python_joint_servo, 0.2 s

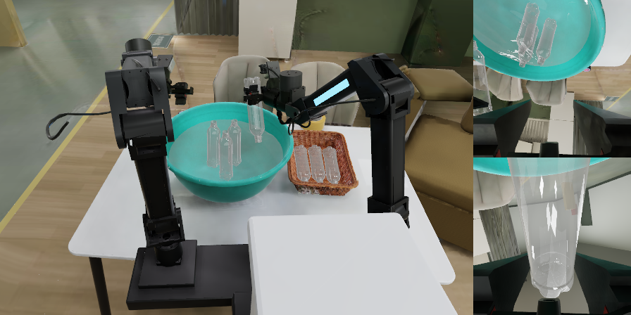R joints 28 110 63 38 -3 9, 491 23 365, 84 51 -16, -48 86 18, 49. L joints 12 80 67 -35 24 16, 384 260 388, 67 -28 -68, 28 95 -11, 55. Camera -466 128 847, 78 -5 -62, -5 -100 1
right.servo_j([0.493, 1.924, 1.106, 0.665, -0.050, 0.160])
right.gripper.move(0.049)
left.servo_j([0.209, 1.391, 1.165, -0.605, 0.422, 0.279])
left.gripper.move(0.055)

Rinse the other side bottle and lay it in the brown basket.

right.servo_j([0.478, 1.905, 1.117, 0.640, -0.073, 0.156])
right.gripper.move(0.008)
left.gripper.move(0.056)
